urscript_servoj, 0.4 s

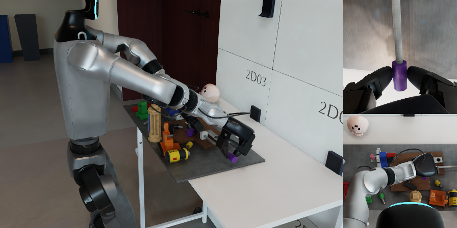R joints -60 -51 85 29 7 36 2, 363 -247 34, -18 -1 -98, 98 0 -18, 18, tips -14 73 126, -15 100 124, -50 44 59. L joints -81 9 -125 37 8 5 31, 339 -53 29, 28 5 -96, 8 -100 -3, 12, tips 7 74 121, 9 94 127, 46 41 54. Camera -90 -920 514, 34 85 -40, 93 -37 1
servoj([-1.0422, -0.8863, 1.4857, 0.5054, 0.1290, 0.6224, 0.0364]) # right
rq_move(208) # right
set_thumb([-0.014, 0.073, 0.126]) # right
set_index([-0.015, 0.100, 0.124]) # right
set_middle([-0.050, 0.044, 0.059]) # right
servoj([-1.4123, 0.1550, -2.1806, 0.6430, 0.1336, 0.0906, 0.5372]) # left
rq_move(222) # left
set_thumb([0.007, 0.074, 0.121]) # left
set_index([0.009, 0.094, 0.127]) # left
set_middle([0.046, 0.041, 0.054]) # left

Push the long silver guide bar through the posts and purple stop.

servoj([-1.0170, -0.8785, 1.4610, 0.3888, 0.1341, 0.6900, -0.0501]) # right
rq_move(255) # right
set_middle([-0.050, 0.044, 0.058]) # right
rq_move(255) # left
